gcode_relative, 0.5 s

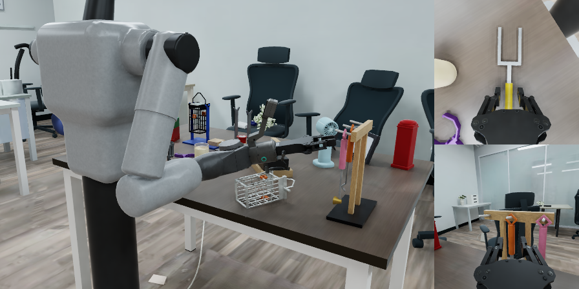R 307 -486 185, 39 -89 22, -91 -41 -2, 32. L 295 88 26, -27 -42 -87, -84 55 -1, 32. Camera -606 -781 417, 79 56 -26, 58 -81 0

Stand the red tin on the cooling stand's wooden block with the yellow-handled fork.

T1 G91 G1 X0.0 Y0.0 Z0.0 A0.0 B0.0 C0.0 S31.7
T2 G91 G1 X-1.5 Y-2.1 Z-7.3 A0.0 B0.3 C0.0 S0.0
